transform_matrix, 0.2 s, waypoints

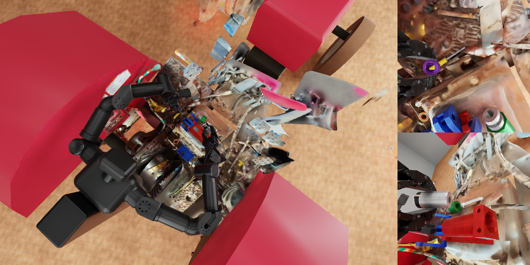R 534 -187 274, 50 56 -66, -86 33 -39, 39. L 524 85 116, -4 -17 -99, -53 -83 16, 35. Camera 324 -289 1586, 12 10 -99, 66 -76 0
right matrix: 0.001 -0.864 0.504 0.534 -0.763 0.325 0.559 -0.187 -0.647 -0.385 -0.658 0.274; gripper: 0.039
left matrix: 0.845 -0.534 -0.035 0.524 -0.531 -0.830 -0.167 0.085 0.060 0.160 -0.985 0.116; gripper: 0.035

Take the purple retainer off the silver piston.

right matrix: 0.001 -0.864 0.503 0.534 -0.763 0.324 0.559 -0.187 -0.646 -0.384 -0.659 0.274; gripper: 0.027
left matrix: 0.854 -0.520 -0.028 0.527 -0.520 -0.848 -0.106 0.109 0.031 0.105 -0.994 0.085; gripper: 0.023
